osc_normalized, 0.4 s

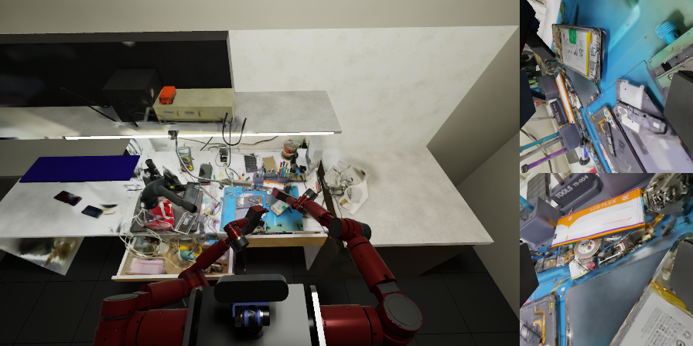R 697 -153 74, 76 20 -62, -16 -86 -48, 77. L 524 -36 96, 53 -54 -66, -47 46 -75, 78. Camera -70 -20 1186, 64 -1 -77, -2 -100 -1

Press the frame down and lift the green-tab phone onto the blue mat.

[0.114, -0.187, 0.021, 0.416, 0.222, -0.381, -1.00, 0.186, -0.241, -0.115, -0.040, -0.041, -0.019, -0.99]
